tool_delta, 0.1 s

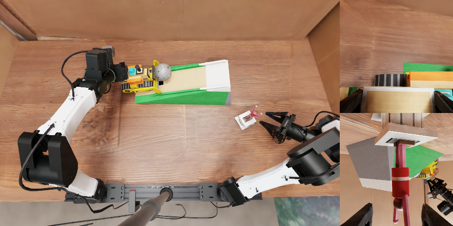R 383 732 230, -72 38 58, -63 -2 -78, 42. L -215 694 436, 15 69 71, 98 -22 1, 63. Camera 850, 0 95 33, 100 0 0

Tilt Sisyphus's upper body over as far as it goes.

R500500500500500500501 L492567499480497493459
